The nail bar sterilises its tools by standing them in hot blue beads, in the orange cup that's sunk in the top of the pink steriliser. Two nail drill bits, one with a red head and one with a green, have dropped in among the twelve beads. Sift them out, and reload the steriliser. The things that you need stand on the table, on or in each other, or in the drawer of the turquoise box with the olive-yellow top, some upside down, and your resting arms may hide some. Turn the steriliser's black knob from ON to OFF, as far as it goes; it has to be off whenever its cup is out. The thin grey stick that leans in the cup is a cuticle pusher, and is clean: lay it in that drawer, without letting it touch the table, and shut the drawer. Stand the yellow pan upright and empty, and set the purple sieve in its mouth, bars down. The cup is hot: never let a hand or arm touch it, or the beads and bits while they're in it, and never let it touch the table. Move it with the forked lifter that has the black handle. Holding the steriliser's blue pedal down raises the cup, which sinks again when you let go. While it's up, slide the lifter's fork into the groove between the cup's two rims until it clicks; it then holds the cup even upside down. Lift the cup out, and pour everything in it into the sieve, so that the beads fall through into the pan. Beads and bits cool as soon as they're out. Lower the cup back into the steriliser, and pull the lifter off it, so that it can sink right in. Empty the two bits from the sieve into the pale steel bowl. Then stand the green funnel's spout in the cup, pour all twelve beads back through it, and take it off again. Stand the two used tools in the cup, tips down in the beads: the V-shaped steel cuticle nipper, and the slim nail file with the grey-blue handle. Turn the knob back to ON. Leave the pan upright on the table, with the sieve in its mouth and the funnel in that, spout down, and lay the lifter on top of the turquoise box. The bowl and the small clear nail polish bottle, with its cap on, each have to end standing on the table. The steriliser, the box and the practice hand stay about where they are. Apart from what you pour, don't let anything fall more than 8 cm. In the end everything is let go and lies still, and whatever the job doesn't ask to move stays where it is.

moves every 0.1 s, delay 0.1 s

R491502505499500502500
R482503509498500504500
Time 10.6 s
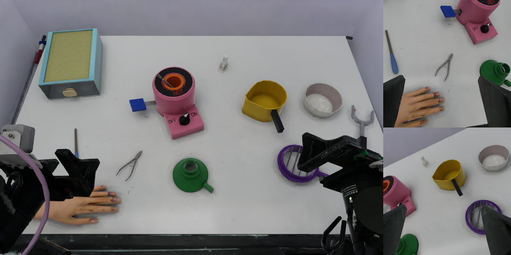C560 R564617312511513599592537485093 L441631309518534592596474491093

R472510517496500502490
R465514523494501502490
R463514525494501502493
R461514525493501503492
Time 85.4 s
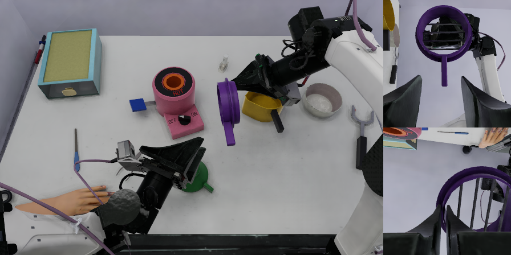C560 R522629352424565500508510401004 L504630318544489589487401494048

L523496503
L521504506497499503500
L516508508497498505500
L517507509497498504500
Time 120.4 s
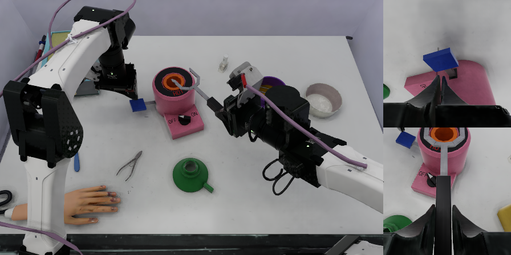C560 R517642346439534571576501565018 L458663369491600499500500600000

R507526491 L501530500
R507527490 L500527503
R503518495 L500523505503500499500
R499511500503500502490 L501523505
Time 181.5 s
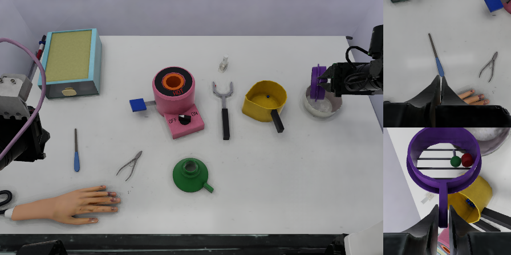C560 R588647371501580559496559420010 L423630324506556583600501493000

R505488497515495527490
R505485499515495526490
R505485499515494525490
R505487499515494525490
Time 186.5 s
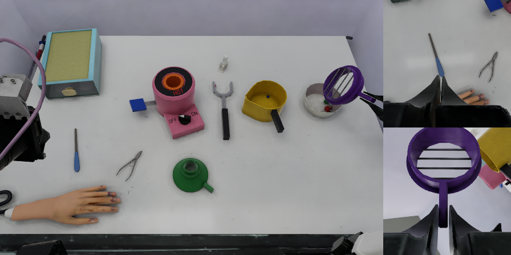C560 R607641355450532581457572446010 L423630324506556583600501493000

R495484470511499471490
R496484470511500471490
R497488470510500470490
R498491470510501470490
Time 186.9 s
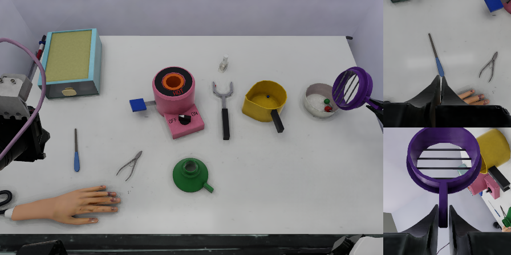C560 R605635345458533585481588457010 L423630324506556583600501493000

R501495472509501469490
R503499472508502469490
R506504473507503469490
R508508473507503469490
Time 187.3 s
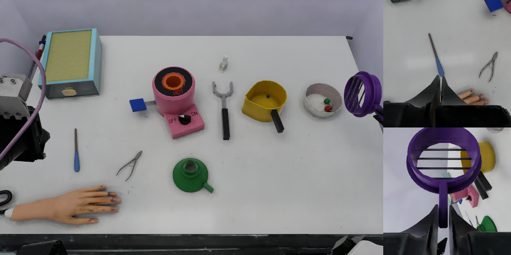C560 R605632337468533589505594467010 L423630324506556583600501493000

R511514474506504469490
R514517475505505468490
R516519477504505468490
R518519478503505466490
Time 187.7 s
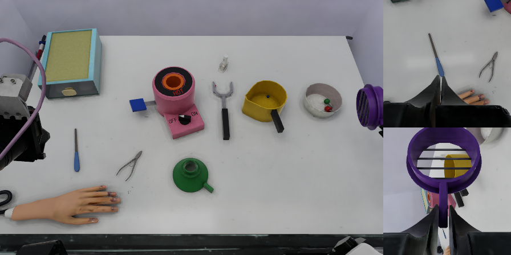C560 R607635328480534592528592472010 L423630324506556583600501493000

R520518483503503465490
R522518487503502464490
R523519493503500463490
R524519496503499463490
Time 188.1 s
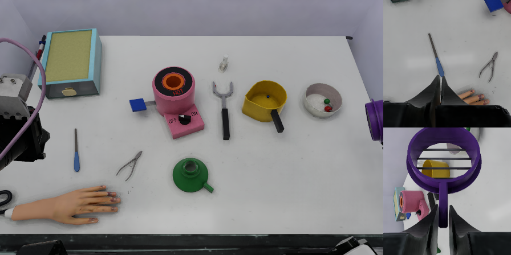C560 R611642322492535593550582474010 L423630324506556583600501493000

R525519501502497462490
R526518505502495462490
R527519509502494462490
R526522512502493464490
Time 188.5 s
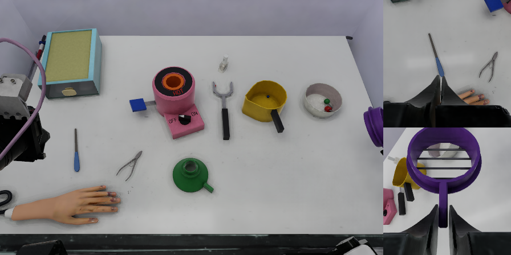C560 R615649321497535594572566478010 L423630324506556583600501493000

R525522514502492464490
R524520516503491463490
R524518517503491462490
R524518517503491462490
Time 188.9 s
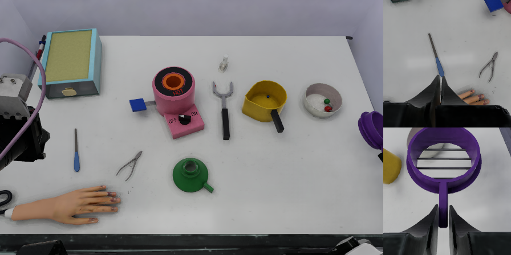C560 R619658324497535594588546486010 L423630324506556583600501493000

R524517518503492462490
R525516518504492462490
R521518515503493468490
R517518513502494474490
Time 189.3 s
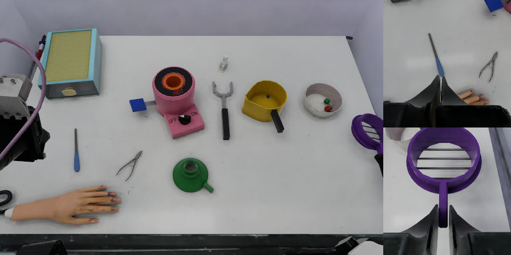C560 R623666327496535593598522496010 L423630324506556583600501493000

R513513511502496480490
R510511509502498484490
R509508507502499487490
R508507506502500489490
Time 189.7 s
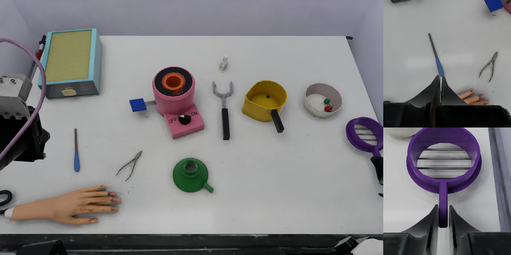C560 R625673329495536593600510501010 L423630324506556583600501493000

R508505506502501491490
R507504505502501491490
R507504505501501492490
R507502505501501492490
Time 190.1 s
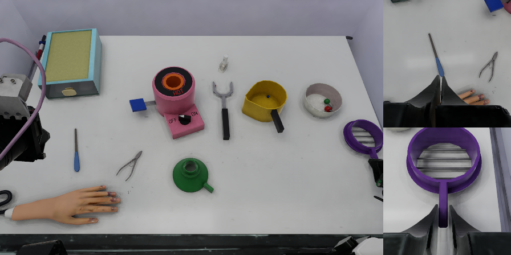C560 R625676329495536593600507502010 L423630324506556583600501493000

R506502505501501493490
R505503504501502494490
R504503504501502495490
R504502503500502496490
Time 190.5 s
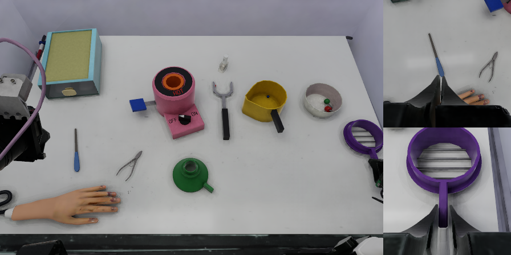C560 R626678330496535594600504503010 L423630324506556583600501493000

R503501503499502497490
R502501502499502497490
R502501502499502498490
R502501502499502498490
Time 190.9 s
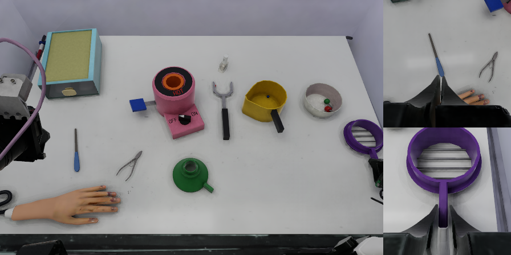C560 R626678330496534594600502503010 L423630324506556583600501493000

R502501502
R502501501
hold
hold
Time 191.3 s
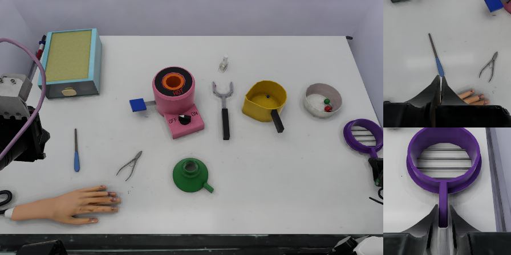C560 R626678330498535594600500502010 L423630324506556583600501493000

hold
hold
hold
hold
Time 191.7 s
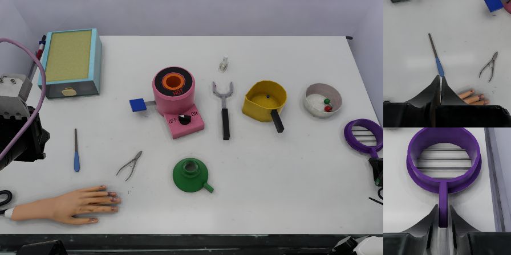C560 R627678330498535594600500502010 L423630324506556583600501493000

hold
R500500499500500500517 L505503499498501499514
R500500499500500500517 L511506498496502499506
R500500499500500500516 L525510498493507498509
L537514497491511498500
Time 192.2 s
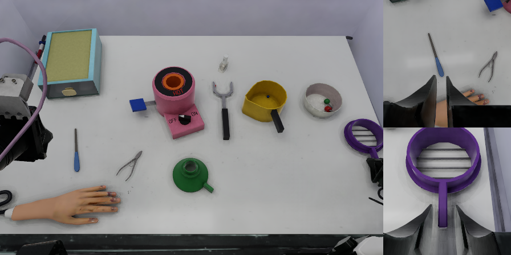C560 R627678330499535594600500501025 L424631324507557582600501491007

L533513497491510498500
L534512497491509498509
L535511497491509499509
L539510497491510499506
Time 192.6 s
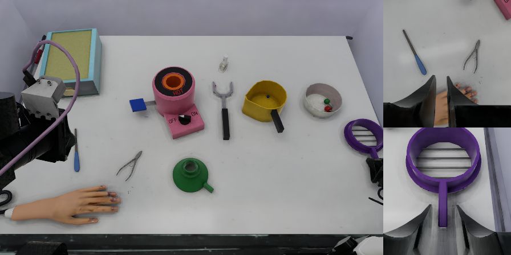C560 R627678330499535594600500501026 L436636324519565574597498477014

R499493500 L542509497492511500509
R499486500 L540507498492509501509
R499480500 L540507498493509501507
R500472501 L540507499493508502510
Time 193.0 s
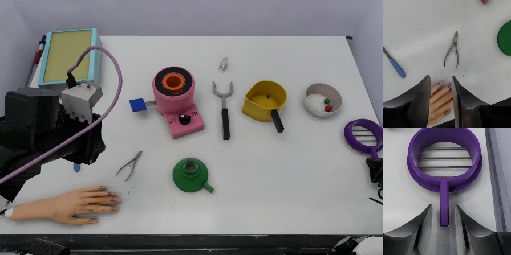C560 R626677330499535593600501501026 L450641323529572563593496463025

R501469502 L540508499493508503509
R502469502 L540507500494507503507
R502478502 L541507500494506503509
R501487502 L541507500494506504509
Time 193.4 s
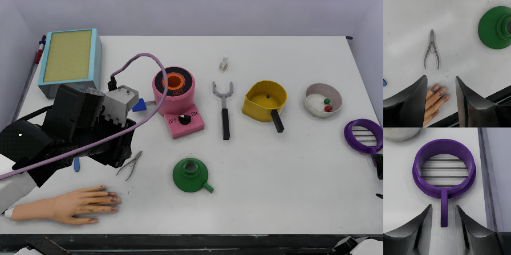C560 R627669330500534594600498501026 L463646322533579551587495452035

R500495501 L541506501495505504507
R501495502 L542506501496505504510
R503493503 L541507500496504505509
R503492504 L541506500496504505506
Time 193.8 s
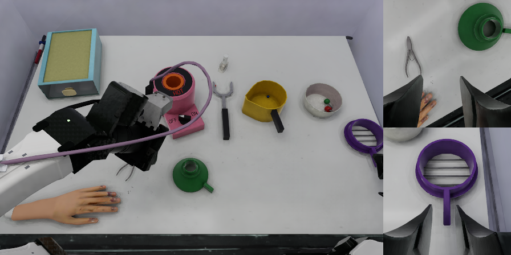C560 R626669329499536593600501501026 L476651321533585542583496444048

R503492503 L540506501497503505509
R502494502 L534506500497502505509
R500496501 L528505499498501505507
R500497501 L522503498498500505500
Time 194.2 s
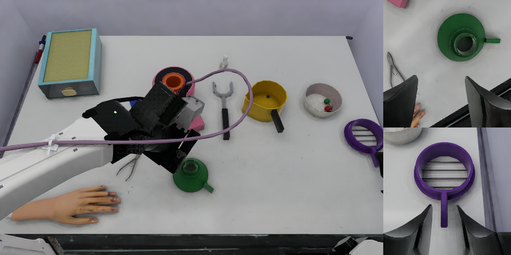C560 R627668330499535594600500501026 L489654321532588536579497438059

R500498501 L517502498498500504500
L510500497499499503500
L507500497499499503500
L506500497499499503500
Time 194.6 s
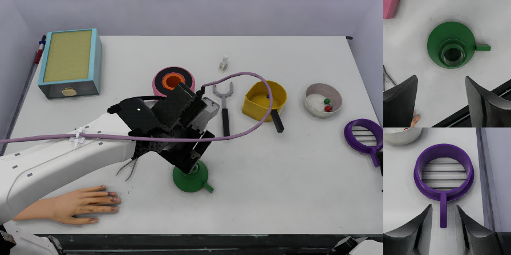C560 R627667330499535594600500501026 L495656321530589534578498437059

L508500498499499503500
L508501497499499504500
L508501497499499504500
L507500497499500504500
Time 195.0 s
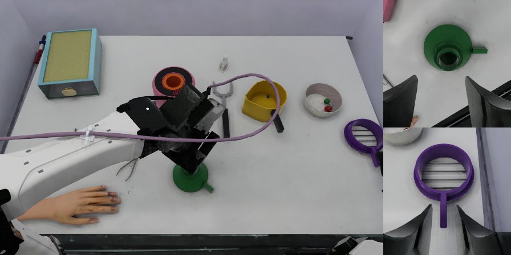C560 R627667330499535594600500501026 L498657321529590534577499437059

L504499497499499503500
L501498497
L499498497
L499497497
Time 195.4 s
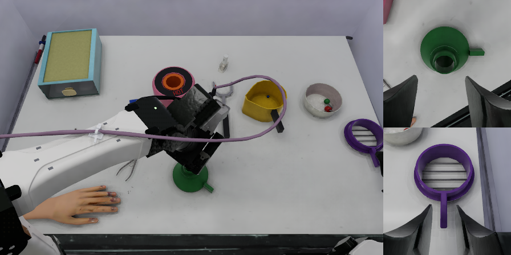C560 R627667330499535594600500501026 L499657321528590533577499436059

L499498497
L499498497
L499498498
hold
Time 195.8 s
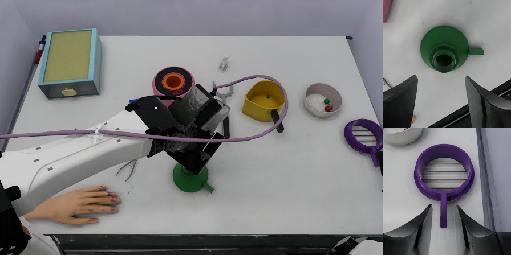C560 R627667330499535594600500501026 L499657321527590533577500437059

hold
hold
hold
hold
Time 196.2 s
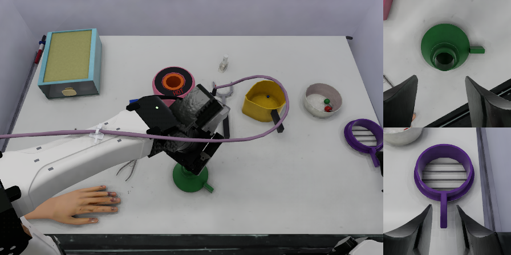C560 R627667330499535594600500501026 L499656321526591533578501437059

hold
L502510500
L502517499
L503522499
L501526498
L500524499
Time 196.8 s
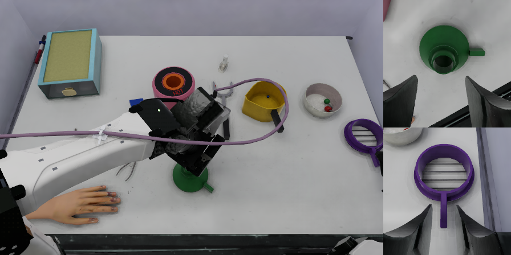C560 R627667330499535594600500501026 L500659321526591533578501437059

L500521500
L501518501
L500517500
L500515500
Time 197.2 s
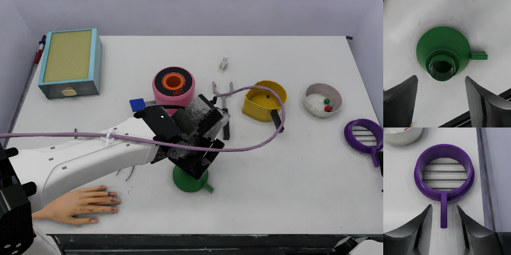C560 R627667330499535594600500501026 L500664321526591533578501437059

L499516499
L499516499
L498514499
L498512498
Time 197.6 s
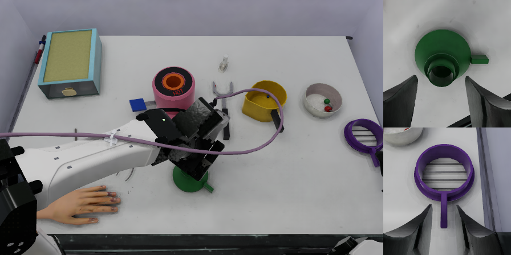C560 R627667330499535594600500501026 L500666321526591533578500437059

L498509498
L498508498
L497508498
L497508497
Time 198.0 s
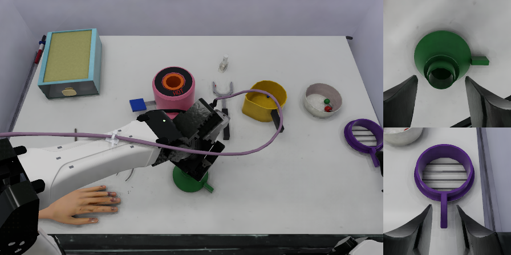C560 R627667330499535594600500501026 L500667321527590533578500437059

L497507498
L499504499
hold
hold
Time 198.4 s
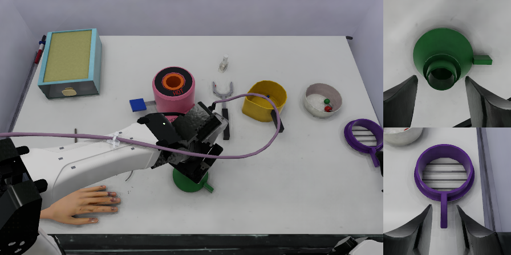C560 R627667330499535594600500501026 L500669320526591533578501437059

hold
hold
hold
L499500499500500500460
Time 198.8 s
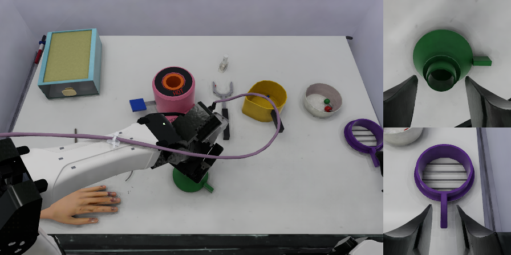C560 R627667330499535594600500501026 L500669321526591533578500437059

L499500500500500500460
L499500500500500500460
L499499500500500500465
L499500500500500501465
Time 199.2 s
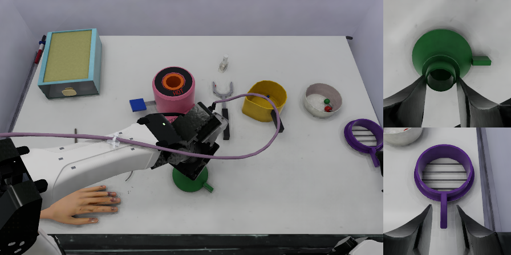C560 R627667330499535594600500501026 L500669320526591533578500437036

L499500500500500500465
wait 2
L499495500
L499491500
L499483500
L499475500
L499475500
L502476502
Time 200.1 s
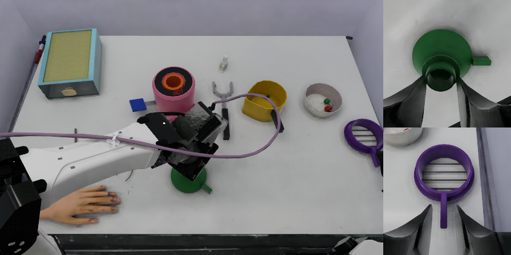C560 R627667330499535594600500501026 L499668320525592532578501437036

L503480502
L503482503
L504482504502500497490
L505481504503500497490
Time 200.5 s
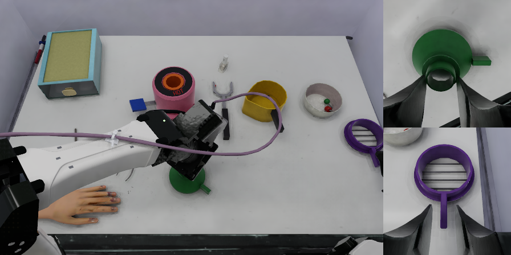C560 R627667330499535594600500501026 L498667319523592531578501437036

L505483504503500497490
L503488503502500498490
L501494501
hold
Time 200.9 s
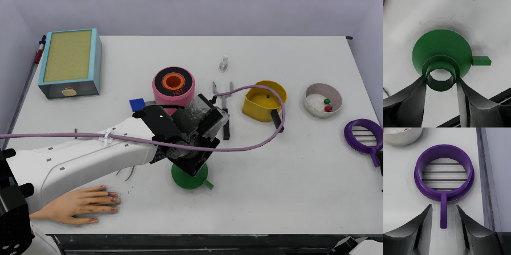C560 R627667330499535594600500501026 L499663320526591533578501437036

L500502499
L500503500
L501502500
L501502500
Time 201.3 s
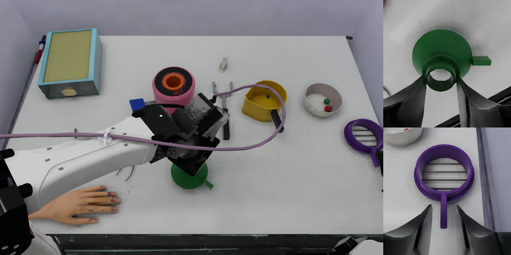C560 R627667330499535594600500501026 L499662320526591533578501437036

L501502500
L501502500
L501502500
L501502500
L501502501
L501502501
hold
L500502501
L500502501
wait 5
R490501499498500508500 L505494506503500494490
R481502499496500516500 L510489511506499490490
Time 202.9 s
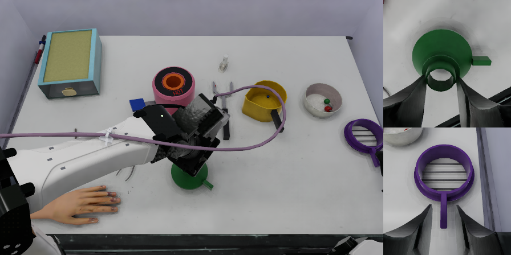C560 R627667330499535594600500501026 L500662320525591533578501437036

R467494503494499523500 L510481516510497484490
R457484506494497526500 L506474516512496480490
R451475510494495528500 L499468517514494476490
R449473510492495529500 L497461521515493473490
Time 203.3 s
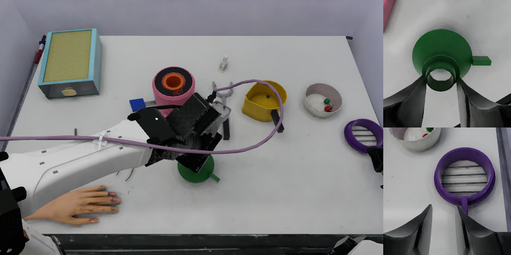C560 R619664333490537593599516504026 L502659324534585541579498438036

R447476509490495531500 L499460523516493472490
R445477507487494532500 L501461522516493472490
R446477506486494532500 L502462521516494472490
R447475506485494531500 L502461520516494471490
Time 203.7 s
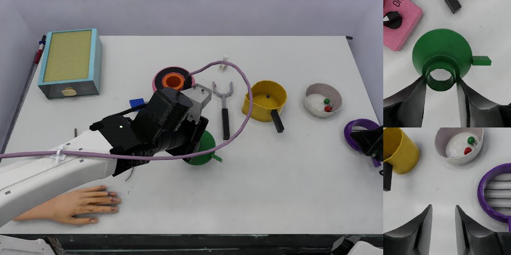C560 R604654338473537589591539511026 L500650330548568556582489443036

R447475506483494530500 L501458521517494471490
R446475506482493529500 L501455521518494470490
R447475506480493528505 L500454520518495470490
R448478506478494527505 L499453520519495469490
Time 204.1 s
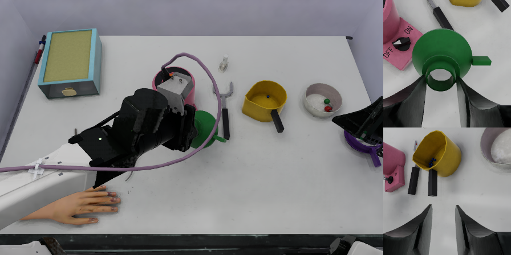C560 R590645343458538583580558514026 L499643335556550566582479447036

R449480506475494526500 L498452519519495469490
R450479505474494525500 L497450518520495469490
R454480505475495523500 L496449516519495470490
R457481504475496521500 L495449514519496471490
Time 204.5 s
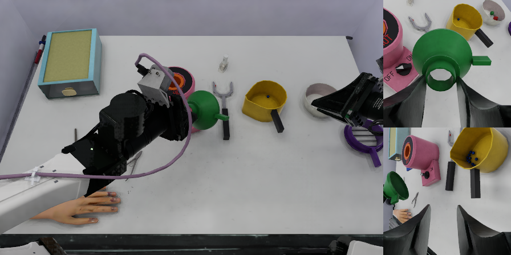C560 R573635348440540570562578509030 L498634342560524577579467449036

R466487501478497517500 L495455510517497476490
R466486502478497515500 L493459509516496477490
R466485502477497514500 L492464509515496478490
R469487502479497512500 L492472508512496480490
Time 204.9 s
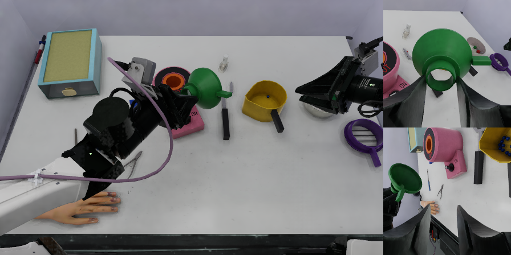C560 R561629351431541559549587498030 L498623345559499581573458446036

R467486502478497512500 L490479510511496482490
R467486502476498512500 L490482510510495483490
R470487502478498510500 L490485508509496485490
R468486502477498510500 L491490507507496488490
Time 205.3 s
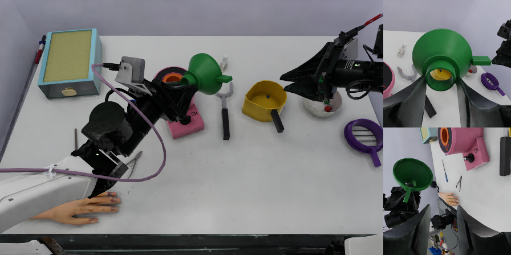C560 R551623354424542549541590486030 L497619349555484582569453445036

R467485502475498510500 L491493505506497490490
R471487502477499509500 L492495504505498492490
R472488502479499507505 L492497502503498494490
R477491500482499506505 L492498499502499496490
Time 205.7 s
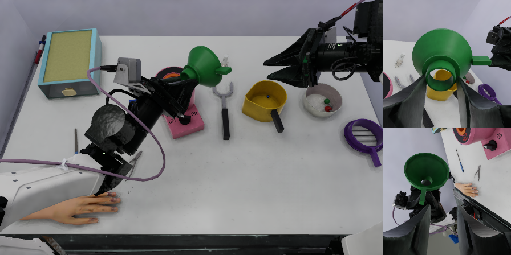C560 R540617357419543540534590473031 L497618351551477583567450445036

R479491502484499504500 L493498498502499497490
R482493501486499504500 L493499498502500497490
R486496500487499503500 L493500498
R489498499489499502500 L494501498
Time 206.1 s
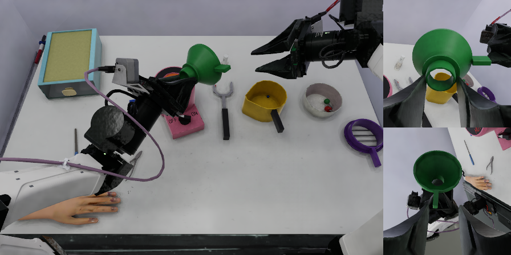C560 R534613359416543534531588464035 L496617352550475583566449445036

R492499499491499501500 L497500499
R492499499492499501500
R492499499493499501500
R493500499493499501500
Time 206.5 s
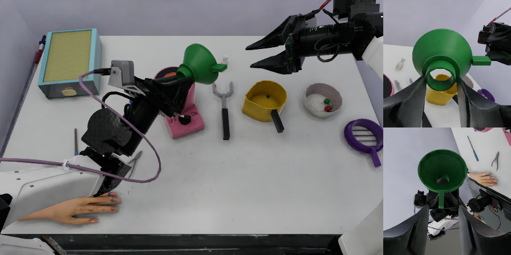C560 R531611360416543531530587461035 L495617351549473583565448445036

R493500499494499501500 L501502499
R495501499494499501500 L501502499
R497502498495499501500 L501502499
R498503497495499500500
